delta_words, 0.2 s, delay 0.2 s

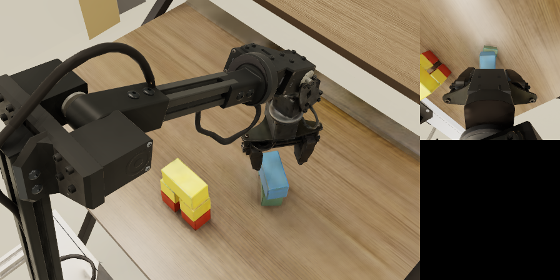R 91 506 344, 1 100 2, 99 -2 16, 49. Camera 592, 0 81 59, 100 0 0

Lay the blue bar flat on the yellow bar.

R left 5 down 34 near 4 tipnear 1 ccw 1 tipleft 1 open 1
